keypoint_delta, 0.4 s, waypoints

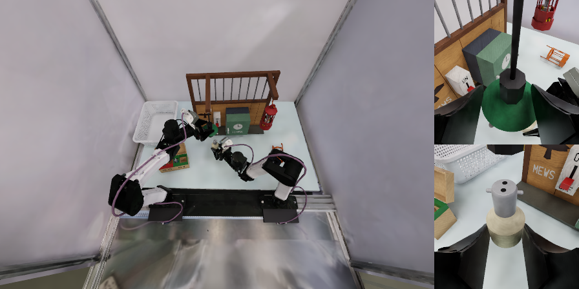R -28 820 463, -65 1 76, 76 0 65, 39. L -60 668 498, 85 1 53, 53 -2 -85, 64. Camera 961, -2 86 50, 100 2 0

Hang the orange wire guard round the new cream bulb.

R500500500530501525470500474 L510496505502497492499495501
